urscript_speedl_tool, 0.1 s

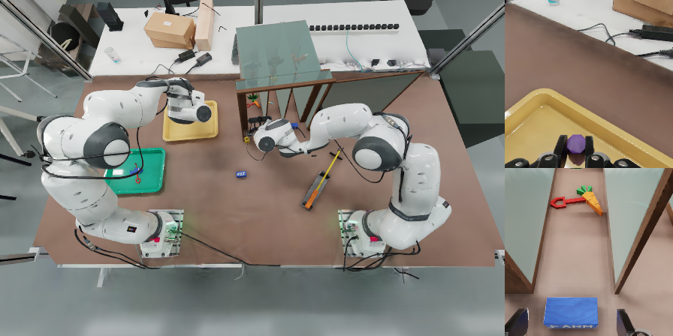R 21 1001 574, -9 77 64, 99 0 14, 80. L -385 917 684, -49 63 60, 76 -1 65, 17. Camera 1051, -1 95 32, 100 2 0

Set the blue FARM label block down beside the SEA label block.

speedl(in_tool([-0.021, -0.005, 0.046, -0.04, -0.05, 0.01]), a=5) # right
rq_move(19) # right
speedl(in_tool([0.000, 0.000, 0.000, 0.00, 0.00, 0.00]), a=5) # left
rq_move(255) # left
